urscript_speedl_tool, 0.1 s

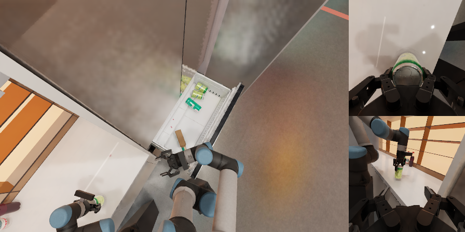R -86 969 13, -93 19 -32, -35 -20 91, 77. L -466 1071 -185, 1 100 0, 96 -1 -27, 63. Camera 1432, 0 95 30, 100 0 0

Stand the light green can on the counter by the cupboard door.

speedl(in_tool([0.000, 0.000, 0.000, 0.00, 0.00, 0.00]), a=5) # right
rq_move(24) # right
speedl(in_tool([-0.001, 0.002, -0.004, 0.00, 0.00, 0.00]), a=5) # left
rq_move(111) # left
